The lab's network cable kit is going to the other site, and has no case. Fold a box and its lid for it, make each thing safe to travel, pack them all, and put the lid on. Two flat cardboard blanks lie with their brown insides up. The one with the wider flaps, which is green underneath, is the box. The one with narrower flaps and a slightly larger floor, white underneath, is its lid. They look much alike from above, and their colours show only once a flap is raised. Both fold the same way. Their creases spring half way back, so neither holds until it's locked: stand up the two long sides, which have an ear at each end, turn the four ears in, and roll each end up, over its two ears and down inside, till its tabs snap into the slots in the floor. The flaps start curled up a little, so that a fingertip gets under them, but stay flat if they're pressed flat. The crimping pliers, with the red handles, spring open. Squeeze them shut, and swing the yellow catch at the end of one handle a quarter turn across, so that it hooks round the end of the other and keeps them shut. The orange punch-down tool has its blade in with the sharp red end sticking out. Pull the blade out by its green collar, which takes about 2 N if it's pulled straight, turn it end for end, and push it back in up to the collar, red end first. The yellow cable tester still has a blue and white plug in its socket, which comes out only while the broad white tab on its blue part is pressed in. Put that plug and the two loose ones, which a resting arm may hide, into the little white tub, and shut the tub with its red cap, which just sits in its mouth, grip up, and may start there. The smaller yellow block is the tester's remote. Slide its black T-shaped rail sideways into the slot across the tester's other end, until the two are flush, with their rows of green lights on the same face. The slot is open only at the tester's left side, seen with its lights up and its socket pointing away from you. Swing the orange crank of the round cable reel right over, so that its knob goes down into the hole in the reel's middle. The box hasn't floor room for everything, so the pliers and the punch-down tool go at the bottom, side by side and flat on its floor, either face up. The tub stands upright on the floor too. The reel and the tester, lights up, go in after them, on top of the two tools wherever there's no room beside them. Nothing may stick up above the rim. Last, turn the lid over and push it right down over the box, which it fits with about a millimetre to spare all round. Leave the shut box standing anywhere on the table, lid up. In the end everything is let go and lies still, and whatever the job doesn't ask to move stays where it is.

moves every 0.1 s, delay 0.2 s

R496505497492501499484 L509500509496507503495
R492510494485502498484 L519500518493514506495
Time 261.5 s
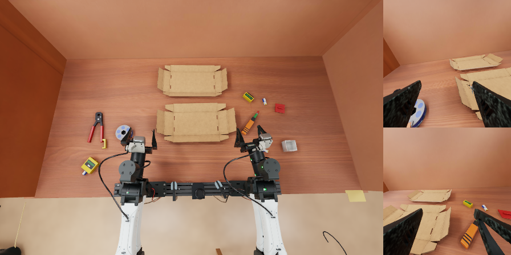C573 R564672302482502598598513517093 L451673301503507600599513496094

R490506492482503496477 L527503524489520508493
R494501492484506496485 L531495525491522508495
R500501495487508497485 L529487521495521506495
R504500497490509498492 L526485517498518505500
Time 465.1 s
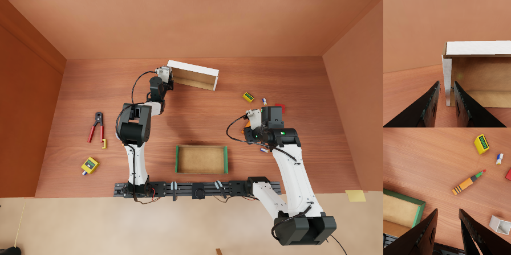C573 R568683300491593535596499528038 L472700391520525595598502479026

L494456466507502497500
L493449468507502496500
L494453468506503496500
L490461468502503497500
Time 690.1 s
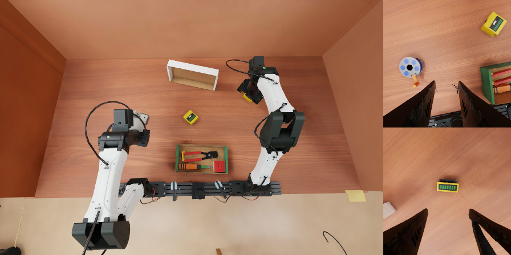C573 R578699354514598516574500433075 L450685296507594532598500478041

R510499513502506499500
R509499511502506499500
R506498506501504500500
R503498503500503500500
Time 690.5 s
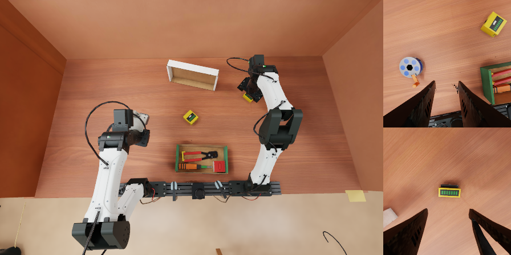C573 R579700356515598516573500431075 L450685296507594532598500478041

R503497502
R503497503
R503497504
R503497504
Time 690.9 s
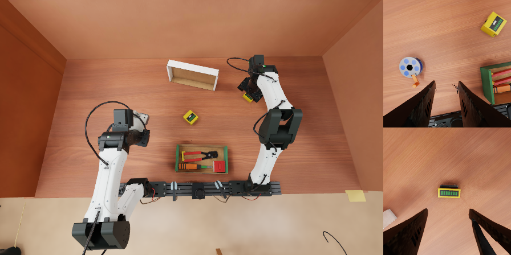C573 R579701356515598516572500431075 L450685296507594532598500478041

R503497504
R503497504
R503497504
R503497504
R503498504
R503498504
R503498504
R503498504
R503498504
R503498503
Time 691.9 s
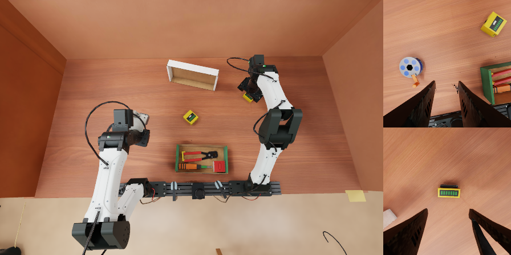C573 R579700356515598515572500431075 L450685296507594532598500478041

R502499502
R502499501
hold
hold
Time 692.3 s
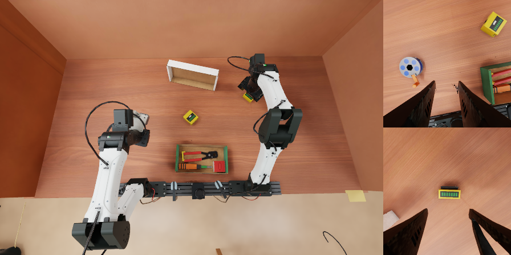C573 R580700357515598516571501429075 L450685296507594532598500478041

R506514500500501499500
R510527499499502499500
R512535496498503499500
R509538492495502500500
R506533494496501500500
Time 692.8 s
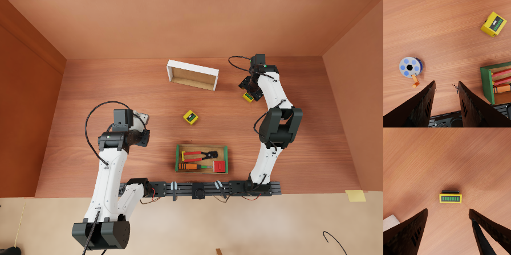C573 R582704358516597518569502428075 L450685296507594532598500478041

R502523496
R501520495
R501519496
R501520495498498500500
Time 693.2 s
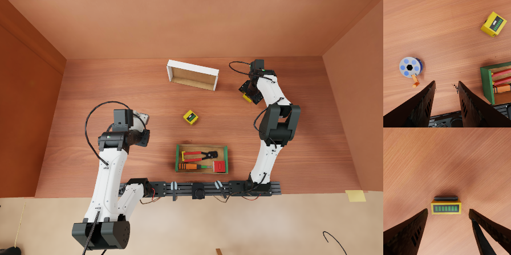C573 R584711358516597516568501427075 L450685296507594532598500478041

R502520494497498500500
R501516494497498500500
R498508496499498500500
R495501498
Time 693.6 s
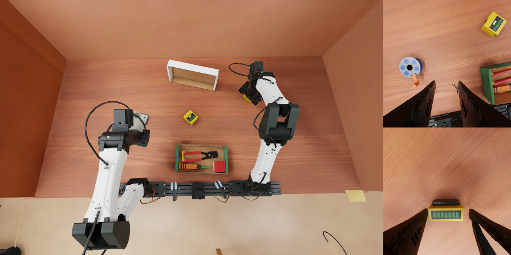C573 R584715359516597515568500426075 L450685296507594532598500478041

R495500497
R495500497
R495500497
R495500497
R496500497
R497500497
R498500497
R498500497
R498500497
R498500497
R498499498
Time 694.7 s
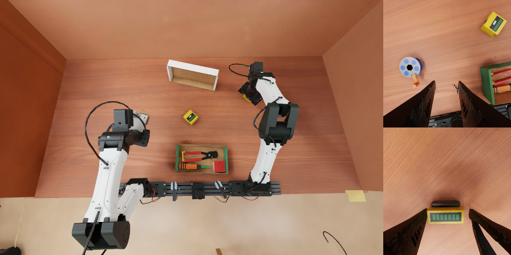C573 R584715359516597516568500427075 L450685296507594532598500478041

R498498499
R498498500
R498497500
R498497501
R498497501
R498497501501499500460
R498497501501499500460
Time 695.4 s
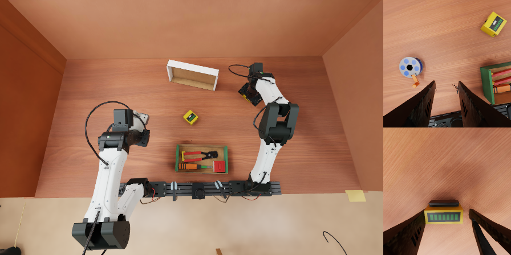C573 R584716358516598515568500427075 L450685296507594532598500478041

R498497501501499500460
R498497501501499500460
R498497501501499500460
R498497501
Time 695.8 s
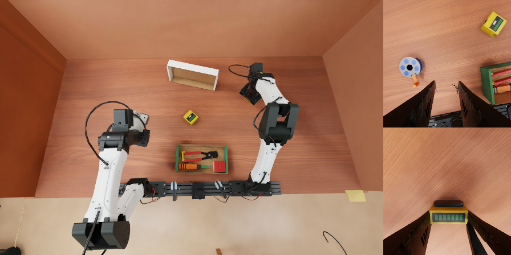C573 R584716358516598515568500427055 L450685296507594532598500478041

R498497501
R498483502502498500490
R497469503504498500490
R497455506505497500490
R497444512508497500490
R491451510508493501490
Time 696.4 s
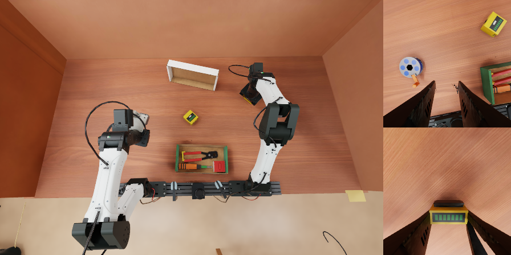C573 R584714356516598513569498428055 L450685296507594532598500478041

R485461503506490502490
R479471495502487502490
R477478491500485503490
R470482486500481502490
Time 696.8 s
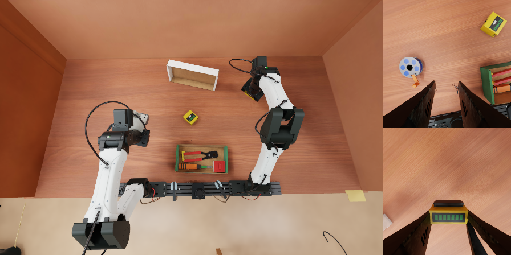C573 R581701357515597518575501434055 L450685296507594532598500478041

R464484483501478502490
R470486488502482502490
R468489490503483503490
R468493486502482502490
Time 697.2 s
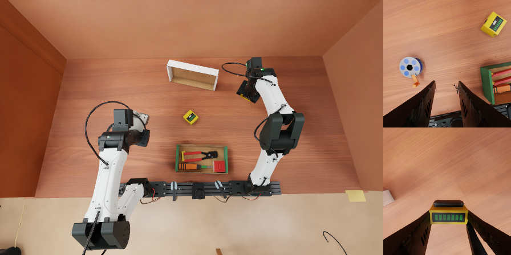C573 R572697351511598519587500451055 L450685296507594532598500478041

R468495485501483502490
R464494484502482502490
R463493484503481502490
R466494484502483502490
